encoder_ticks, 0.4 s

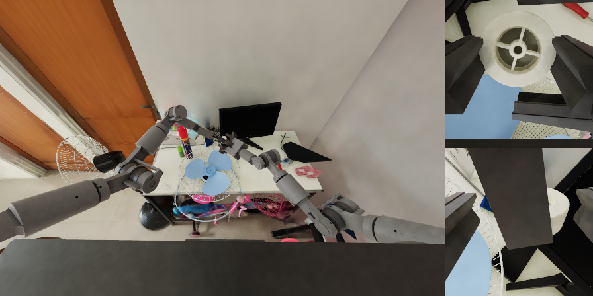R joints 125 -101 -96 -59 2 26 -35, 741 11 248, 79 44 -43, 62 -60 51, 65. L joints 31 104 -97 -43 -29 67 28, 742 18 252, 23 -67 -70, -78 -56 28, 44. Torso joints 90. Base. Camera 106 2 929, 64 2 -76, 1 -100 -1
3475,899,955,1382,2076,2349,1649,65,2402,3232,949,1562,1723,2809,2361,44,90,0,0,2048

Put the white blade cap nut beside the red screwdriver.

3475,898,955,1383,2074,2348,1648,13,2400,3232,949,1564,1727,2812,2357,0,90,0,0,2048
